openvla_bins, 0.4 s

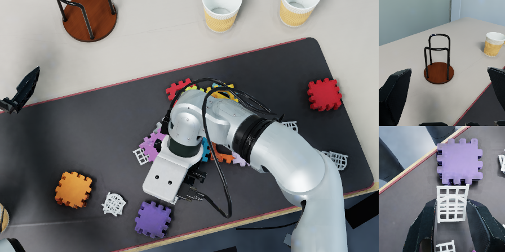R -29 105 895, -19 73 66, -92 -37 14, 27. L -266 -98 820, 46 -78 42, 88 44 -15, 82. Camera 929, 0 -32 -95

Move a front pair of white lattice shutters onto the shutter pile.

128 128 129 127 128 128 71 128 128 128 128 128 128 255
